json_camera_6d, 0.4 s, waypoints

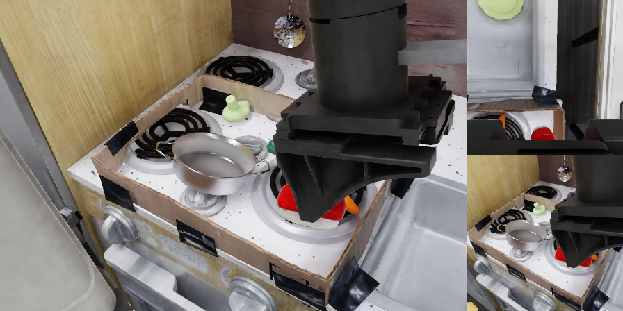R 67 34 341, 19 88 43, -55 46 -70, 27. Camera 340, -7 -75 -65
{"arm": {"position": [0.067, 0.034, 0.341], "rotation": [0.814, 0.100, -0.573, -0.549, 0.460, -0.698], "gripper": 0.027}}

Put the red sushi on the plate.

{"arm": {"position": [0.077, 0.032, 0.338], "rotation": [0.807, 0.102, -0.582, -0.555, 0.468, -0.687], "gripper": 0.000}}
